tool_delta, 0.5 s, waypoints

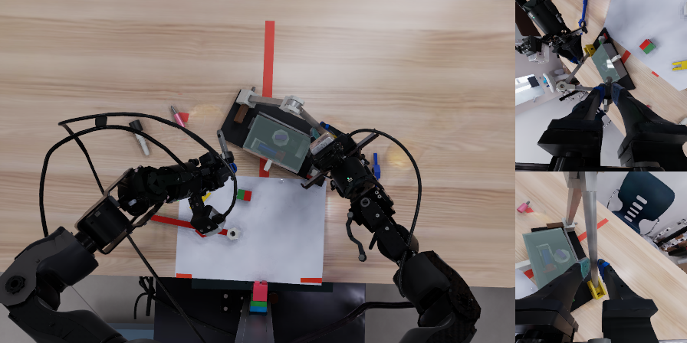R 116 1107 160, -41 48 77, 77 -27 58, 12. L -48 1041 77, 64 74 22, -68 67 -29, 10. Camera 1209, 0 100 7, 100 0 0

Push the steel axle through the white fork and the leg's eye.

R500500500500500500488 L508449500480527557490
